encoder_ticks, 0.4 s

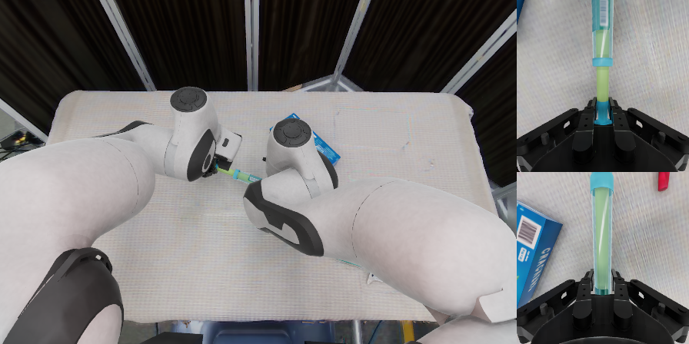R joints 11 20 11 -130 -7 148 90, 498 -49 69, -1 -1 -100, -95 31 0, 26. L joints -6 23 -5 -123 1 147 52, 559 143 70, 0 -2 -100, -95 30 -1, 18. Camera 233 3 870, 37 1 -93, 6 -100 1
2175,2275,2169,574,1965,3736,3075,26,1984,2312,1992,643,2063,3718,2634,18

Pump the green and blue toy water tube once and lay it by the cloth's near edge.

2174,2275,2169,574,1966,3735,3075,0,1971,2308,1997,640,2086,3715,2610,0
